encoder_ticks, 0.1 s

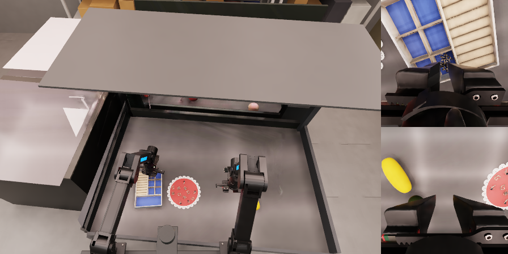R joints -8 125 54 -19 -1 -7, 298 -290 194, -2 0 -100, 1 100 0, 29. L joints -12 173 118 -34 -2 4, 451 158 38, -2 1 -100, 27 96 1, 13. Camera -93 -47 1344, 57 -2 -82, -1 -100 2
1958,3473,2663,1829,2039,1972,29,1912,4019,3390,1659,2029,2097,13

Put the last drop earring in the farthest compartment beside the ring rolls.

1958,3473,2663,1829,2039,1972,30,1913,4025,3393,1665,2036,2097,6
